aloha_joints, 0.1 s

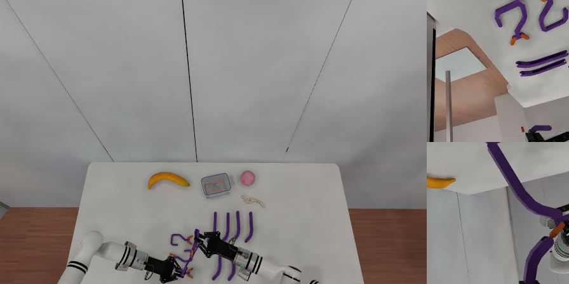R joints 20 84 -155 -90 -151 37 17, 312 14 275, 42 91 -1, -90 41 10, 11. L joints -20 -90 112 69 66 84 -244, 211 78 179, -23 -86 -46, 92 -34 19, 6. Camera 67 -22 1351, 50 -1 -87, -1 -100 1
[-0.354, -1.573, 1.955, 1.209, 1.147, 1.463, -4.253, 0.09, 0.358, 1.461, -2.698, -1.567, -2.638, 0.640, 0.293, 0.18]

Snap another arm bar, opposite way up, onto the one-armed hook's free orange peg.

[-0.353, -1.573, 1.955, 1.209, 1.147, 1.464, -4.254, 0.00, 0.335, 1.486, -2.710, -1.559, -2.648, 0.639, 0.269, 0.00]
